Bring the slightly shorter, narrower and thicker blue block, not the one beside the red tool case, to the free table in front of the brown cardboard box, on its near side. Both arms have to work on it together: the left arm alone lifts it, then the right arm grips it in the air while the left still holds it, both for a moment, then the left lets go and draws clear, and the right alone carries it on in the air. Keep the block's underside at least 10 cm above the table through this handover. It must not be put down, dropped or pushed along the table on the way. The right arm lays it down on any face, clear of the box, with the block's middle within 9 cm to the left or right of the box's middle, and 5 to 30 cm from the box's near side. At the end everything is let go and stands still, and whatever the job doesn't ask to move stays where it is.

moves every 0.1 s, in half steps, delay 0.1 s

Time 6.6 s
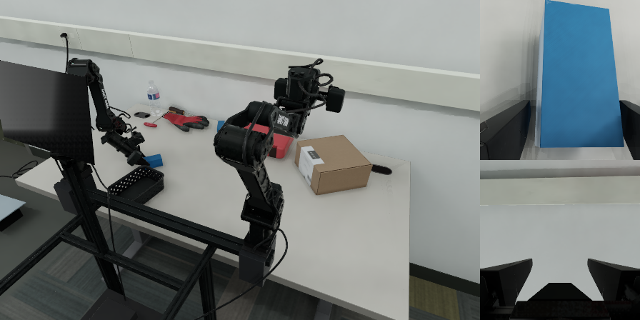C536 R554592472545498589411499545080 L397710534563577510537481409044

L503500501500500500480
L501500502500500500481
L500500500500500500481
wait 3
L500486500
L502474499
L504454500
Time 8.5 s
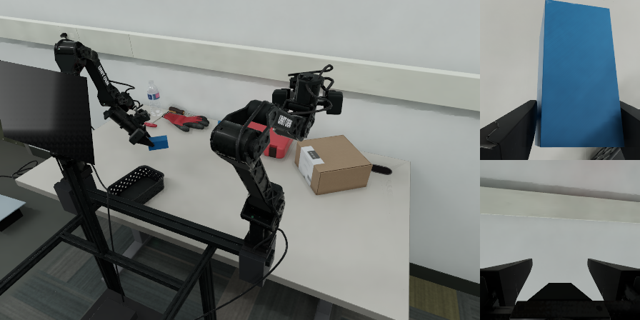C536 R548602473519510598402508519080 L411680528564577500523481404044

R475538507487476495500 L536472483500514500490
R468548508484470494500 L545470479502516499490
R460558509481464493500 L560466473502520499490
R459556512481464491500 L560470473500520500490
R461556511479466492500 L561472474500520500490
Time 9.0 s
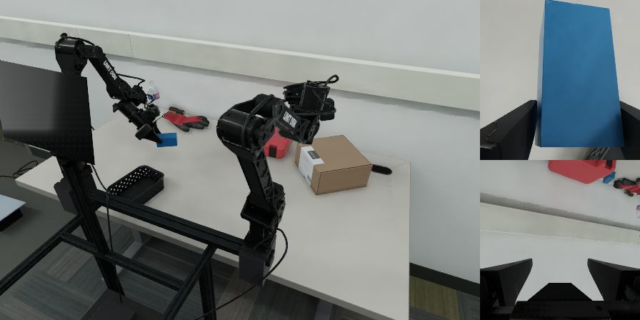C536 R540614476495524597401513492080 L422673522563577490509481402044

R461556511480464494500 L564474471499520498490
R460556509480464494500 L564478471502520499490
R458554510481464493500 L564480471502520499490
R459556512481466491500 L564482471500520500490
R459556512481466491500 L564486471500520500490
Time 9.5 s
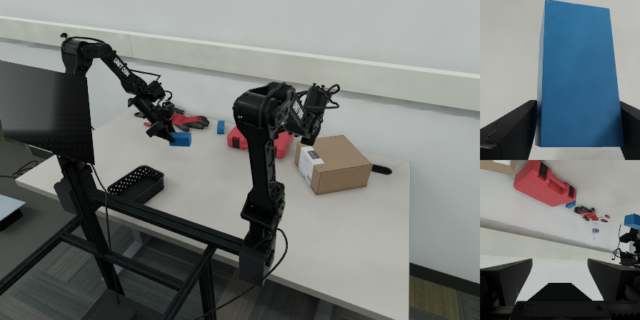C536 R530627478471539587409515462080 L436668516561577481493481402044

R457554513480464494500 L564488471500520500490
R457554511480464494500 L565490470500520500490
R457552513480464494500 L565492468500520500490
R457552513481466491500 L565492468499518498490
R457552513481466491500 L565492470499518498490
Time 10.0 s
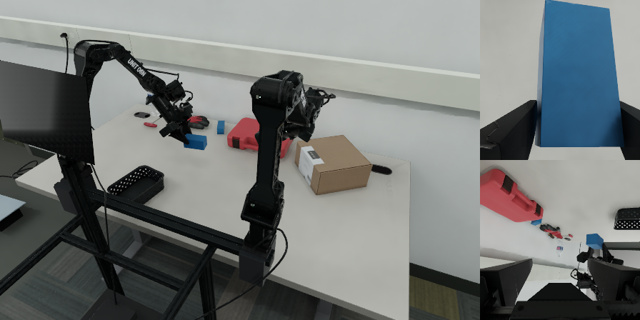C536 R520641481449555566426511434080 L452666508556577470476481405044

R455550512480464494500 L565494470500520500490
R454550514480464494500 L565494470500520500490
R455548516481464491500 L565496468500520500490
R453546517484472494500 L565498468500516500490
R456540515489482496500 L560496473499512498490
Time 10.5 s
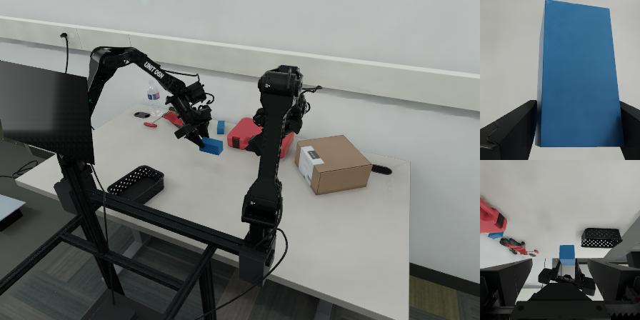C536 R507654484436568535452501412080 L470665500550577460459481411044

R472526511495490498500 L538498483500506500490
R476520511 L531498486
R477518513 L531498486
R475518512 L531498486
R480514509 L525498488
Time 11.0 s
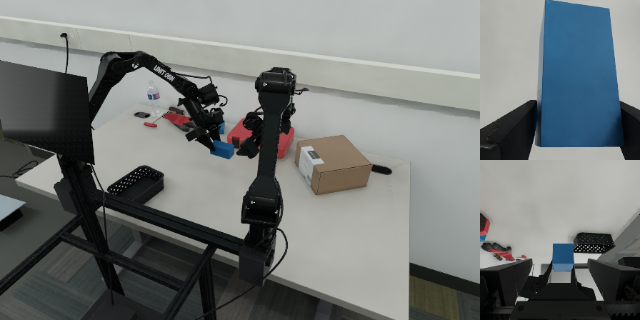C536 R500660488435569531456499410080 L479666495548577459457480412044

R487512506 L521500493
R489508505 L517498494
R489508505 L514498496
R491508504 L512498497
R491506504 L512500497
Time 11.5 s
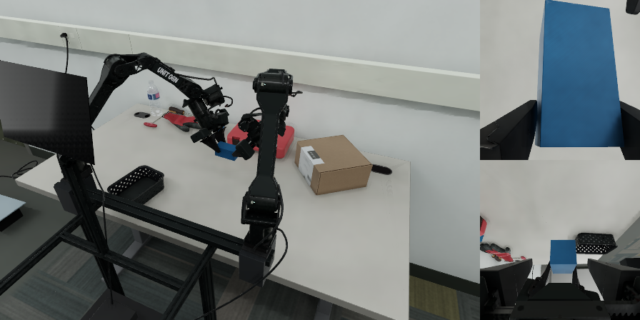C536 R497662489435570531456498410080 L483666494548578459457480412044

R491506504 L512500497
R491506504 L512498492
R496504502 L507498497
hold
hold
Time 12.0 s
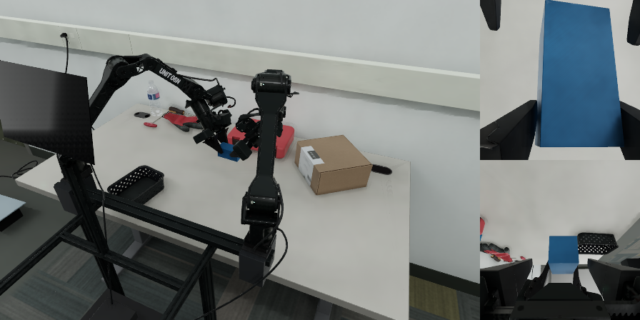C536 R495663490435570531456499410080 L485666493548578459457481412044

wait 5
R496508500
R492512502
R490512502
R492510502
R494508501
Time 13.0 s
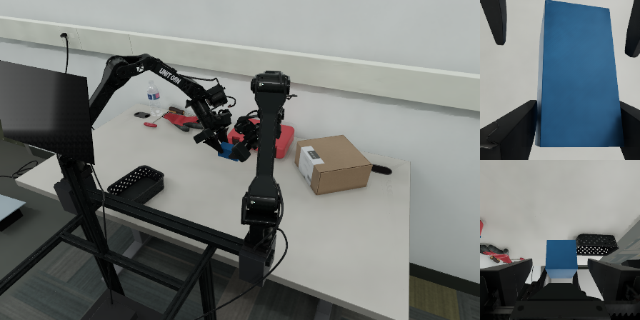C536 R494665490435570531456498410080 L485666493548578459457481412044

R494506501500500500478
R494508501500500500478
R495506502500500500487
R496504502500500500480
R496502502500500500481
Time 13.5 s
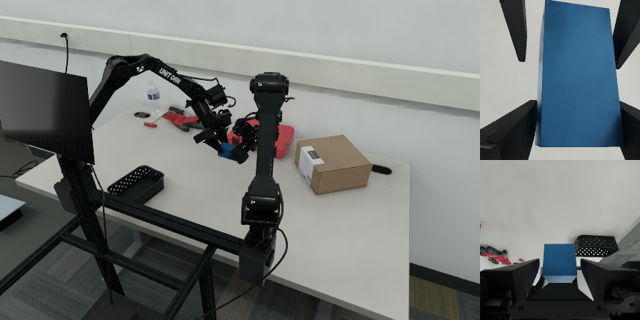C536 R492667490435570530456498410052 L485666493548578459457481412044

R497500503500500500473
R500500500500500500483
R500500500500500500485
R500500500500500500485
R500500500500500500485
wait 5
L499500498499500498514
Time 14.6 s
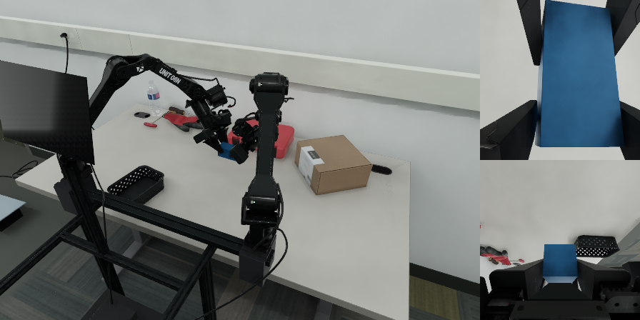C536 R492667490435570531456498410040 L485666493548578459457481412044

L498500501500500500513
L498496501500500500535
L497494503500500500526
L488488508500500500515
L483476512
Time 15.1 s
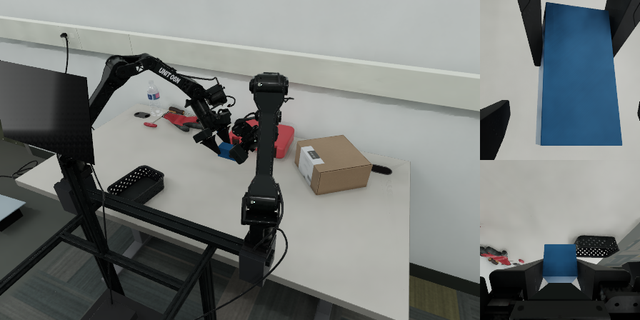C536 R492667490436570530456498410040 L484665493549577459457480412078

L471458518
L462448522
L474464514
R509500496500502500490 L475466513
R516500493 L467454515
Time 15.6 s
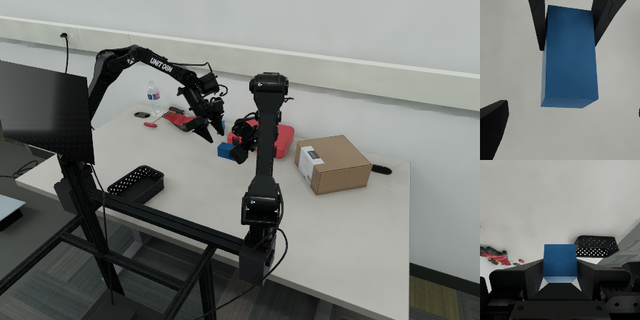C536 R492667490436570531456498410040 L478656498549577459457481412079

R515500493 L475460513
R519500489500502500490 L473462512
R531502481500506500490 L465454516
R525502487 L474462514
R534504482 L480470509
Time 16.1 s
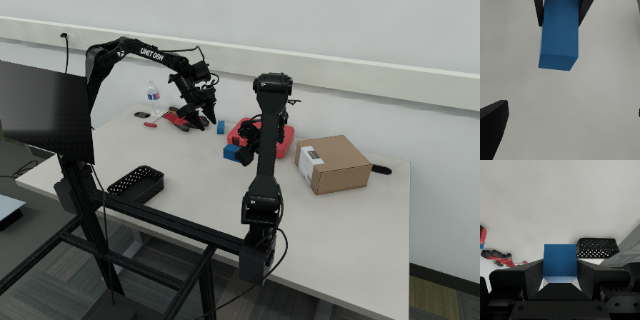C536 R499668487437570533452498412040 L470644502549577459457480412079

R549508473501504502490 L477468508
R564512466501506502490 L477466508
R561512465500506500490 L481474506
R560514468 L491488504
R559516466500504500490 L496496502
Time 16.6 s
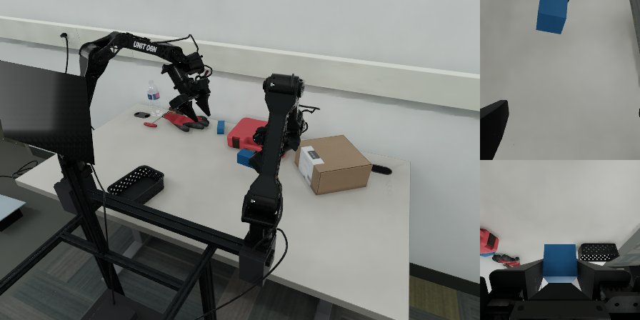C536 R511670480438570535449498414040 L466638503549577459457480412079

R560520468500506500490
R558522467500506500490
R558522469500506500490
R558524469501506502490
R557526472501506502490
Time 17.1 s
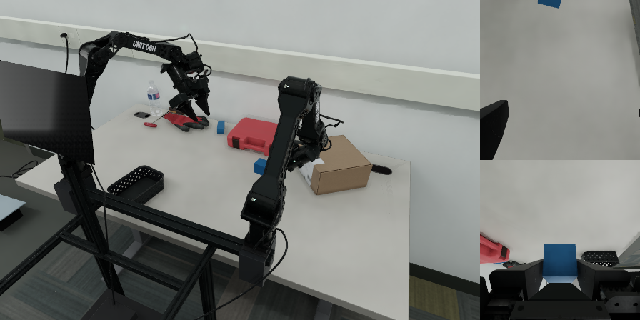C536 R528675472440570539444498417040 L465638504549577459457480412079

R557526472
R557526472500504500490
R557530472502506499490
R557532470502506499490
R555534471500506500490
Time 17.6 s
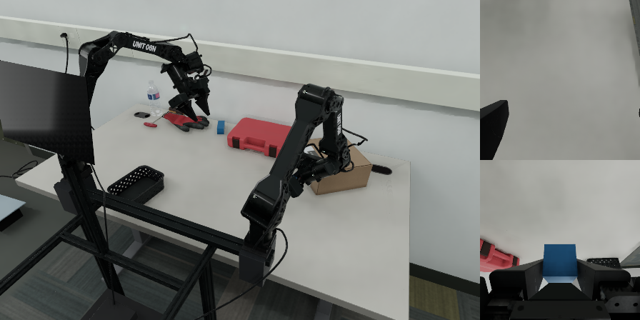C536 R540682465441569542441499420040 L465638504549577459457480412079

R556536472500506500490
R552538474500506500490
R552538474
R549542473500504500490
R549546478499506498490
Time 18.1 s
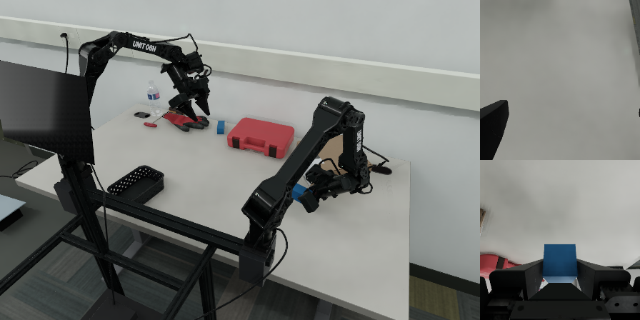C536 R554691458444569545437499423040 L465638504549577459457480412079

R542546481
R527530488500504500490
R518526492
R515528493
R513528494
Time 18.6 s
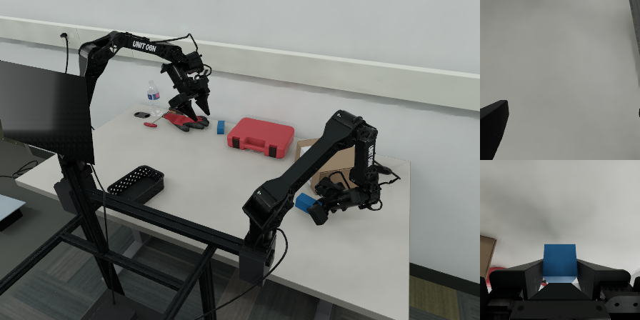C536 R562702454445569547434499425040 L465638504549577459457480412079

R511522495502502499490
R506518495
R505516498
R504514500
R502510499
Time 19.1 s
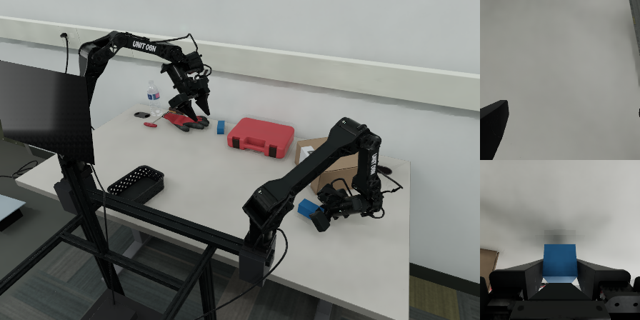C536 R563706453446569548433499425040 L465638504549577459457480412079

R503510501
R502512499
R502512499
R502506499
hold
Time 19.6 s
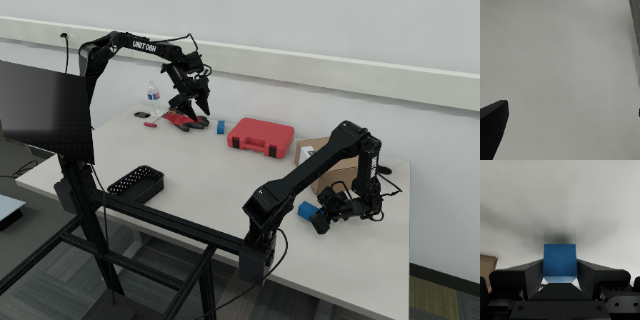C536 R564709453446569548433499425040 L465638504549577459457480412079

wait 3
R500504500
R500506500
R500506500
R500506500
R500508500
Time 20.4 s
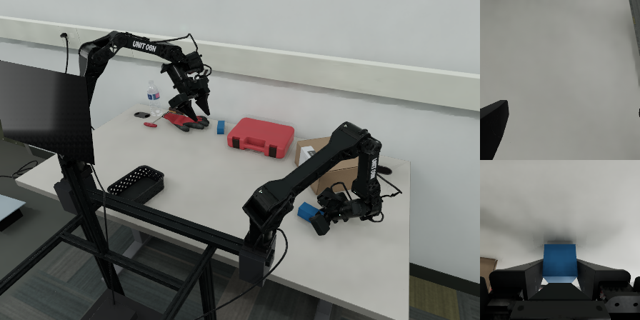C536 R564710453446569548433499425040 L465638503549577459457480412079

R500508500
R497508499
R500508500
R500500500
R500500500
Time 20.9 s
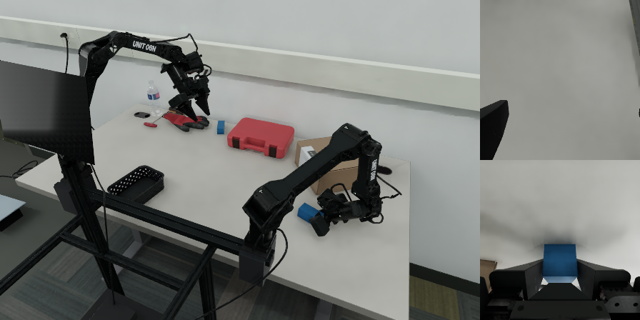C536 R564711453445568548433499426040 L465638503549577459457480412079

hold
hold
R499502498500500500517
R500502500500500500517
R499500498500500500530
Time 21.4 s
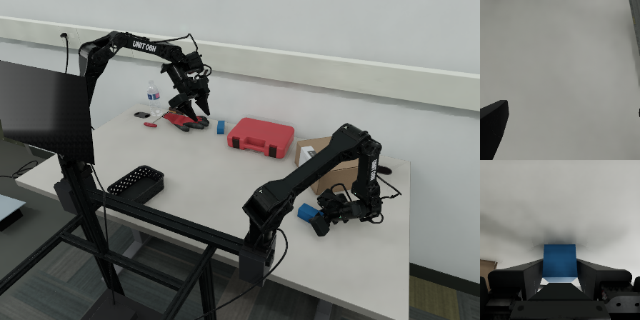C536 R564712453446569548433500425054 L465638503549577459457480412079

R501494502502500499518
R500476500500500500517
R501458497500500500508
R508432494500500500506
R513412490
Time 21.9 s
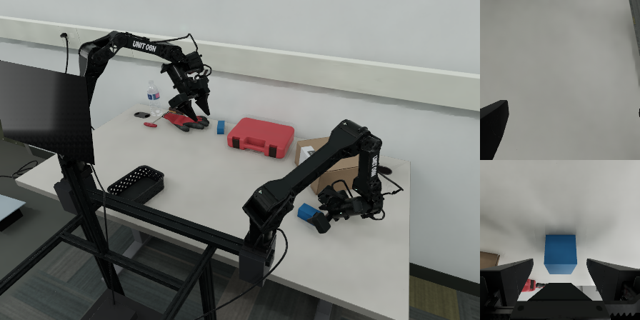C536 R565704452446569548433500425078 L465638503549577459457480412079

R517404484
R518406481
R519426483
R518446485
R507474492
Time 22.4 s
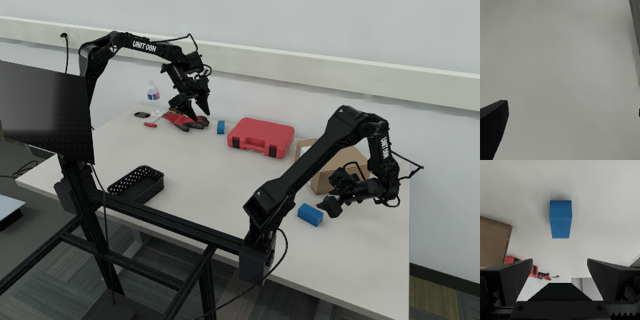C536 R569684449446569548433500425079 L465638503549577459457480412079

R504490498
hold
hold
hold
hold
